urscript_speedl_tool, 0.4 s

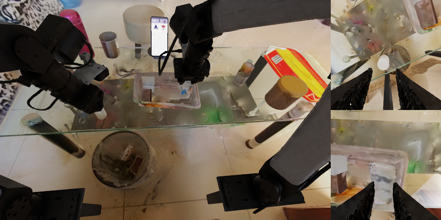R 88 394 377, -2 97 22, 100 0 10, 34. L -198 377 261, 10 96 24, 91 1 -42, 51. Camera 458, 4 84 55, 100 -4 0

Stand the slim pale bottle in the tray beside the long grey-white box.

speedl(in_tool([0.000, 0.000, 0.001, 0.00, -0.01, 0.00]), a=5) # right
rq_move(189) # right
speedl(in_tool([0.001, -0.001, 0.001, 0.00, -0.01, 0.00]), a=5) # left
rq_move(119) # left
